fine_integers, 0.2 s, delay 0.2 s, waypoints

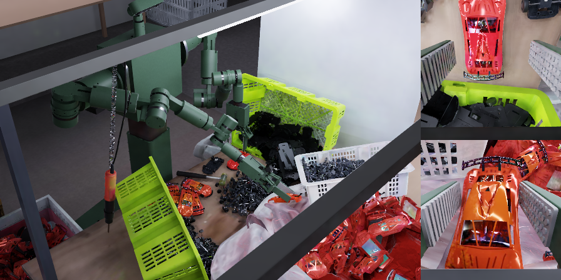R 718 -45 142, 93 2 -37, 17 -91 38, 57. L 352 191 89, 1 2 -100, -100 0 -1, 70. Camera 1213 -1298 1292, -46 68 -56, 83 56 0
71832,-4467,14189,23688,5300,16181,5677,35220,19057,8925,-22032,22127,55,7024

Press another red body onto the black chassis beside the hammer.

71721,-4065,14352,23725,5342,16251,4769,35215,19052,8953,-22026,22064,-36,7208
